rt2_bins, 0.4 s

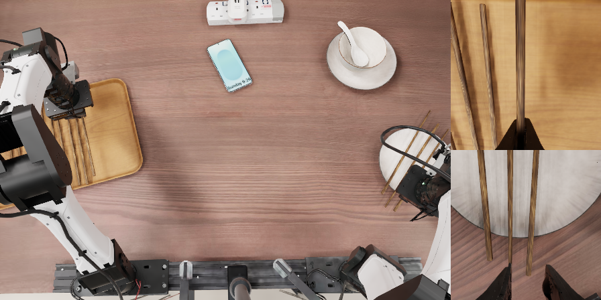R 165 -371 91, 14 -11 -98, -60 -80 0, 20. L 380 371 39, 0 -1 -100, 28 -96 1, 4. Camera 16 18 889, 30 1 -95, -1 -100 -1

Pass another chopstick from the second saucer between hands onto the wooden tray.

0 127 126 119 128 128 127 204 128 128 121 128 128 128 255
